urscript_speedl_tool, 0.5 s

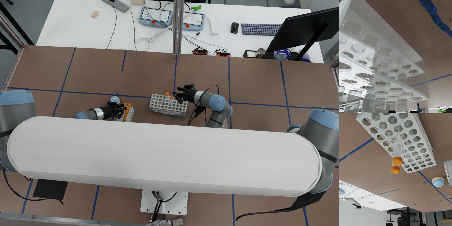R 44 1124 652, -65 54 54, -64 0 -77, 36. L -291 1290 631, 63 57 53, -65 0 76, 22. Camera 1394, 0 91 42, 100 0 0

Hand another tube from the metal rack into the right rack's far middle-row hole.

speedl(in_tool([0.002, 0.000, 0.001, 0.00, 0.01, 0.00]), a=5) # right
rq_move(150) # right
speedl(in_tool([-0.034, -0.001, -0.040, 0.02, 0.61, 0.01]), a=5) # left
rq_move(191) # left
